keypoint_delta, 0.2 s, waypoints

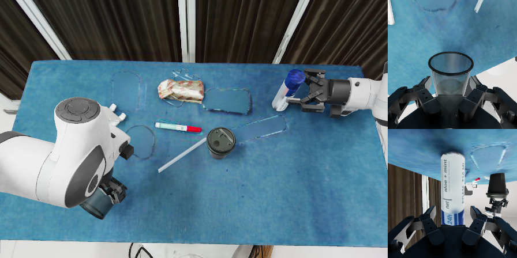R 295 730 439, -97 17 19, -20 0 -98, 74. L -234 727 132, -14 96 -23, 84 -1 -55, 83. Camera 845, 0 92 39, 100 0 0

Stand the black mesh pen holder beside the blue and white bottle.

R525495495499501496501500505 L518470516490504536559509496
